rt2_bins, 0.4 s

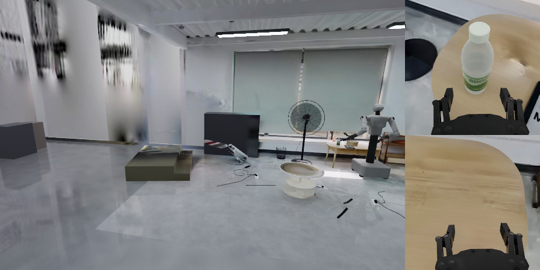R 349 -226 119, 78 12 -62, 16 -99 2, 72. L 249 452 147, 76 40 -51, 47 -88 -1, 72. Camera -4762 2376 1261, 95 21 -22, 22 -98 0

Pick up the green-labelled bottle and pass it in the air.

0 128 128 128 128 128 128 0 139 132 123 128 128 128 0
